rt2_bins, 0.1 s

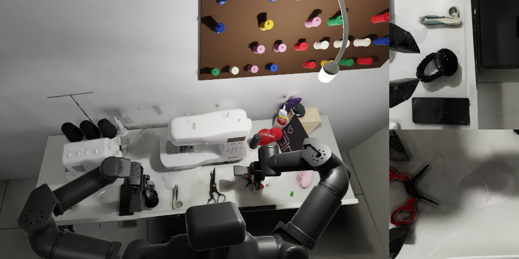R 357 -273 -8, 0 0 -100, 100 -3 0, 98. L 293 264 148, 0 0 -100, 1 100 0, 42. Camera 20 45 1293, 45 -2 -89, -5 -100 -1

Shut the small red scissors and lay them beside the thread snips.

0 129 128 130 128 128 128 50 128 128 128 128 128 128 154
